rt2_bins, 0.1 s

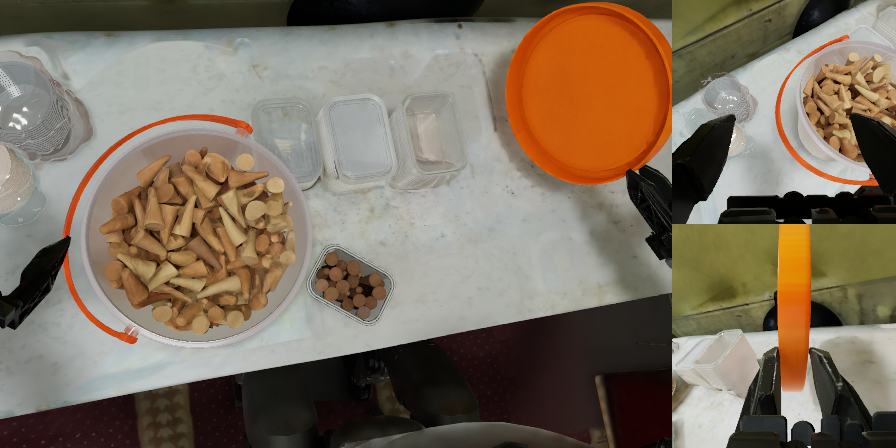R 297 -267 188, 88 44 -16, 39 -88 -28, 21. L 232 346 279, 69 -38 -62, -47 -88 2, 82. Camera 153 199 704, 17 -21 -96, -4 -98 21

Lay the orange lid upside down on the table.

0 125 125 130 133 128 126 255 128 128 128 128 128 128 0
